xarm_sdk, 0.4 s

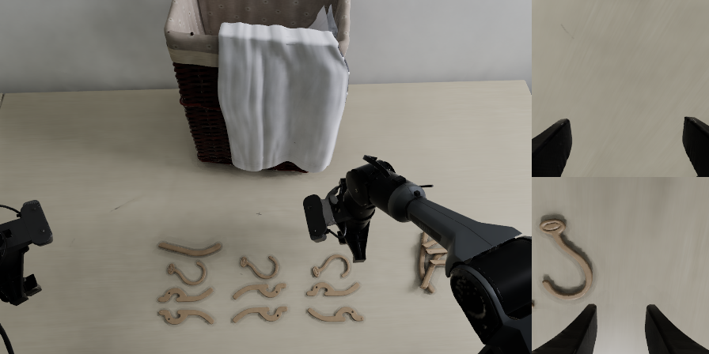R 301 -163 68, 2 3 -100, 100 7 2, 34. L 205 427 124, 2 2 -100, -84 -54 -2, 79. Camera -2 3 855, 48 -1 -88, 0 -100 1
right.set_servo_cartesian([300.6, -162.7, 68.4, 178.8, -1.4, 94.3])
right.set_gripper_position(287)
left.set_servo_cartesian([204.6, 426.9, 123.6, -178.7, 0.2, -57.3])
left.set_gripper_position(676)

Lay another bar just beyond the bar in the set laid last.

right.set_servo_cartesian([303.4, -232.9, 67.5, 179.2, -1.5, 93.7])
right.set_gripper_position(294)
left.set_servo_cartesian([204.6, 426.9, 123.8, -178.6, 0.2, -57.2])
left.set_gripper_position(683)
